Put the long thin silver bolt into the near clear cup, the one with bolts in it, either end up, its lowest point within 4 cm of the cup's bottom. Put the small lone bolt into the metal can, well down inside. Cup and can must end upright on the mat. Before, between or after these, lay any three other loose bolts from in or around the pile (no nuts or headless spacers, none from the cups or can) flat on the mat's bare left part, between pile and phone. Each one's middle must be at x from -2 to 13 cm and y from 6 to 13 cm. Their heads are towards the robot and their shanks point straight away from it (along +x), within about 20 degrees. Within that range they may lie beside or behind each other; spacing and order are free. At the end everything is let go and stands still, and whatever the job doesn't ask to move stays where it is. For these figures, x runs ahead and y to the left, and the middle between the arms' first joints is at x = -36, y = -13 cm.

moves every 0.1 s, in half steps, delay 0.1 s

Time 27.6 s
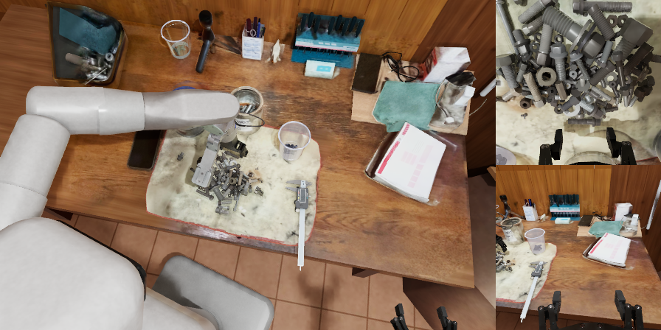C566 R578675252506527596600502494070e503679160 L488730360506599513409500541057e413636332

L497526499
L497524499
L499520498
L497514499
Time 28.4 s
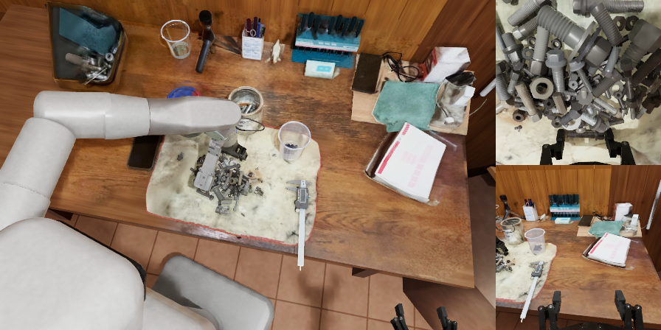C566 R578675252506527596600502494070e503679160 L487735360506599513409500541051e414639332

L497502499498500501488
L497502499500500500488
L499502498500500500494
L499502498500500500494
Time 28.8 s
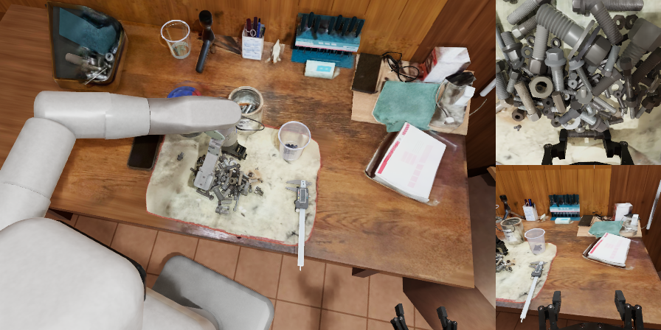C566 R578675252506527596600502494070e503679160 L487735360506599513409500541046e414639332

L499494498500500500494
L499486498500500500504
L500466500
L502448506
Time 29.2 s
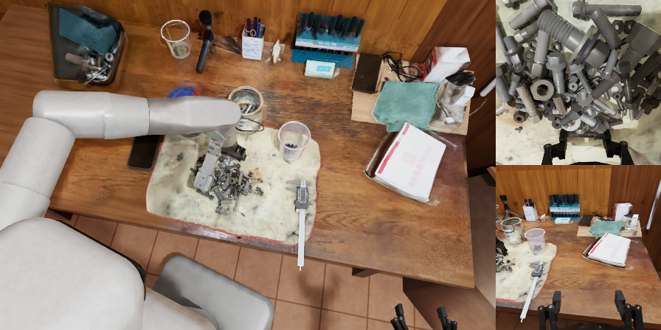C566 R578675252506527596600502494070e503679160 L487734359505599513409499541046e414638332

L505438502
L504438505e496454499
L504452505e499458498
L503464509
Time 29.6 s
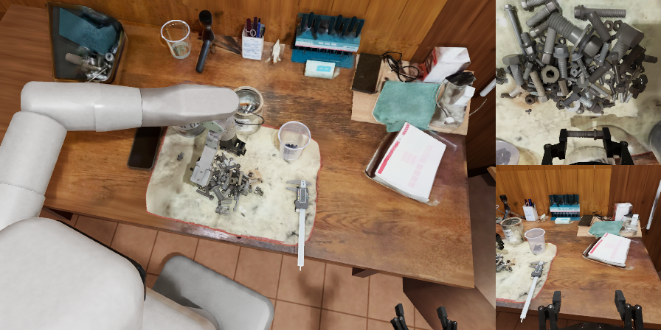C566 R578675252506527596600502494070e503679160 L487724359505599512409500540046e412632332

L503482503
L503490501
L503494501
L503494503
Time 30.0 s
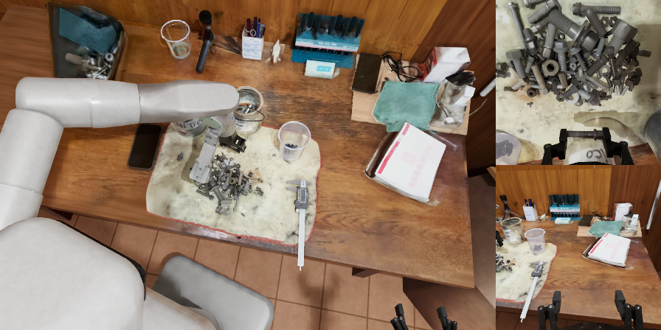C566 R578675252506527596600502494070e503679160 L487722360505599513409500541046e412629332

L503494503
L503494503
L503496501
hold
hold
